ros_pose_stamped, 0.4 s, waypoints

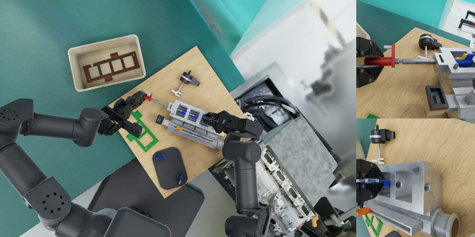R 464 -34 124, -12 57 -82, -98 -18 1, 7. L 421 245 95, 71 -21 -67, -70 -12 -71, 16. Camera 356 33 1532, 4 3 -100, 50 -87 0
right_pose: {position: {x: 0.4644, y: -0.0340, z: 0.1240}, orientation: {x: -0.731, y: 0.612, z: 0.237, w: 0.188}}
right_gripper: {position: 0.0069}
left_pose: {position: {x: 0.4205, y: 0.2449, z: 0.0952}, orientation: {x: -0.654, y: 0.638, z: -0.360, w: 0.189}}
left_gripper: {position: 0.0161}

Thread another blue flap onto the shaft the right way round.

right_pose: {position: {x: 0.4647, y: -0.0342, z: 0.1240}, orientation: {x: -0.731, y: 0.611, z: 0.234, w: 0.192}}
right_gripper: {position: 0.0062}
left_pose: {position: {x: 0.4223, y: 0.2297, z: 0.0972}, orientation: {x: -0.647, y: 0.643, z: -0.369, w: 0.178}}
left_gripper: {position: 0.0000}
